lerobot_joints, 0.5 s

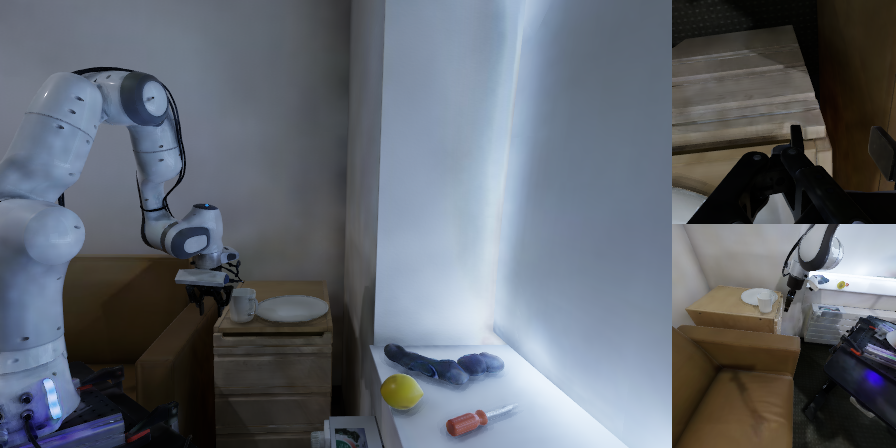R joints 13 25 8 -136 18 171 -33, 508 191 116, 12 15 -98, -56 82 6, 54. Camera -204 -845 563, 78 61 -14, 61 -79 1
{"j1.pos": 12.6, "j2.pos": 25.0, "j3.pos": 8.1, "j4.pos": -135.8, "j5.pos": 17.6, "j6.pos": 171.3, "j7.pos": -33.1, "grip.pos": 60}

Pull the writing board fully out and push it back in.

{"j1.pos": 11.5, "j2.pos": 33.4, "j3.pos": 9.3, "j4.pos": -130.4, "j5.pos": 15.2, "j6.pos": 176.9, "j7.pos": -37.7, "grip.pos": 60}
